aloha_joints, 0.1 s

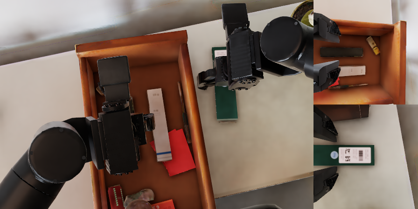R joints -51 -30 83 -63 -122 30 -48, 427 -184 13, 10 -2 -99, -19 -98 0, 60. L joints -21 28 -47 -105 99 45 77, 361 65 132, 31 -3 -95, -9 -100 0, 43. Camera 165 44 976, 25 -6 -97, -23 -97 0
[-0.366, 0.489, -0.821, -1.841, 1.721, 0.792, 1.350, 0.53, -0.886, -0.526, 1.451, -1.103, -2.126, 0.520, -0.845, 0.72]

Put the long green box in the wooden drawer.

[-0.307, 0.556, -0.788, -1.998, 1.767, 0.775, 1.429, 0.53, -0.886, -0.529, 1.450, -1.104, -2.126, 0.521, -0.844, 0.45]
